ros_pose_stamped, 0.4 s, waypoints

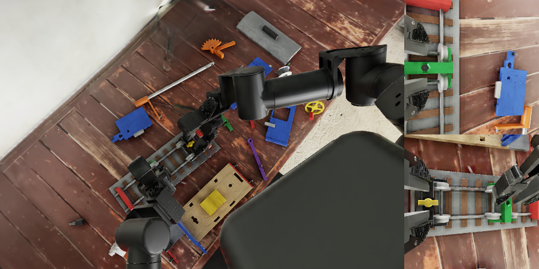R 346 -92 80, 7 48 -88, 99 -15 0, 31. L 372 84 62, 49 -7 -87, -16 -99 -1, 35. Camera 180 48 953, 18 -20 -96, -75 -66 0
right_pose: {position: {x: 0.3461, y: -0.0916, z: 0.0803}, orientation: {x: -0.735, y: -0.631, z: -0.187, w: 0.164}}
right_gripper: {position: 0.0310}
left_pose: {position: {x: 0.3720, y: 0.0840, z: 0.0622}, orientation: {x: 0.963, y: -0.080, z: 0.257, w: 0.016}}
left_gripper: {position: 0.0350}

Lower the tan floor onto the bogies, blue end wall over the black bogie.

right_pose: {position: {x: 0.3135, y: -0.0793, z: 0.1059}, orientation: {x: -0.738, y: -0.641, z: -0.159, w: 0.136}}
right_gripper: {position: 0.0780}
left_pose: {position: {x: 0.3695, y: 0.1101, z: 0.1095}, orientation: {x: 0.956, y: -0.130, z: 0.261, w: 0.030}}
left_gripper: {position: 0.0696}
